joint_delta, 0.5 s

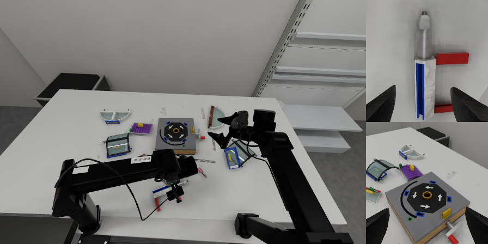R joints 2 75 73 -37 -50 -30, 327 -176 254, 51 77 -38, 83 -56 0, 87. L joints -70 100 88 -73 -9 -2, 143 1 93, 11 -1 -99, -91 -41 -9, 59. Camera -59 -33 739, 64 -1 -77, 2 -100 3

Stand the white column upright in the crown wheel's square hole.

R499498500493498497501 L477512471521469489499
